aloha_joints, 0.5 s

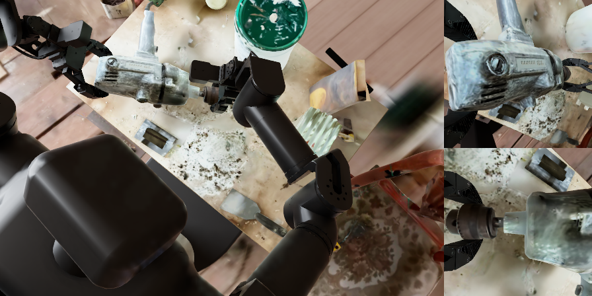R joints -59 -11 86 -79 4 29 66, 369 104 43, -20 28 -94, 83 56 -1, 56. L joints -57 111 -100 -126 46 10 -31, 210 353 124, 18 -52 -84, -82 -55 16, 98. Camera 160 -88 1017, 10 8 -99, 62 -78 0
[-0.989, 1.941, -1.743, -2.204, 0.804, 0.172, -0.545, 0.93, -1.029, -0.185, 1.504, -1.383, 0.072, 0.515, 1.155, 0.54]

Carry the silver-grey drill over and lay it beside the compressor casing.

[-0.995, 1.894, -1.682, -2.293, 0.760, 0.252, -0.563, 0.54, -0.965, -0.432, 1.464, -1.760, 0.069, 0.749, 1.099, 0.15]
